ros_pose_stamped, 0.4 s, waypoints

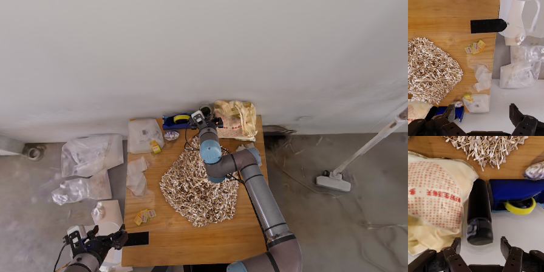R 833 3 238, 71 2 -70, -3 100 1, 68. L 374 358 405, 46 -2 -89, 1 100 -2, 88. Camera 467 25 1280, 25 -1 -97, -3 -100 0
right_pose: {position: {x: 0.8326, y: 0.0029, z: 0.2377}, orientation: {x: -0.012, y: 0.923, z: 0.008, w: 0.385}}
right_gripper: {position: 0.0683}
left_pose: {position: {x: 0.3744, y: 0.3584, z: 0.4053}, orientation: {x: 0.002, y: 0.971, z: -0.010, w: 0.238}}
left_gripper: {position: 0.0876}

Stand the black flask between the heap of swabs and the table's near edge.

right_pose: {position: {x: 0.8770, y: 0.0079, z: 0.1933}, orientation: {x: 0.009, y: 0.924, z: -0.002, w: 0.381}}
right_gripper: {position: 0.0695}
